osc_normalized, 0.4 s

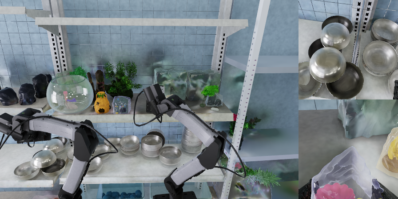R 240 -171 401, 93 -16 -32, -17 -99 -1, 51. L 188 395 297, 84 0 -55, 2 -100 3, 94. Camera -720 5 833, 91 -13 -38, -14 -99 1

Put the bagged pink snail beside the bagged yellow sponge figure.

[0.000, -0.001, 0.001, 0.002, -0.005, 0.005, 0.03, 0.000, 0.000, 0.000, 0.000, 0.000, 0.000, -1.00]
